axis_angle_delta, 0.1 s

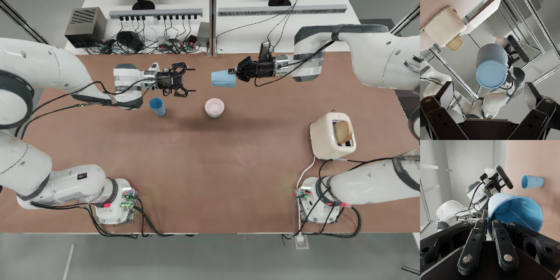R 474 -69 363, -3 99 -13, 1 -12 -99, 4. L 476 89 318, 1 -100 -2, 79 0 61, 84. Camera -52 19 932, 35 1 -94, 0 -100 -1

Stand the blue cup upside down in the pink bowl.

right position: 0.8 1.3 -1.5; rotation: -0.27 0.33 -0.91 1.2; gripper: 0.0
left position: 0.5 -1.2 -0.6; rotation: -0.97 -0.26 0.01 1.0; gripper: 8.5
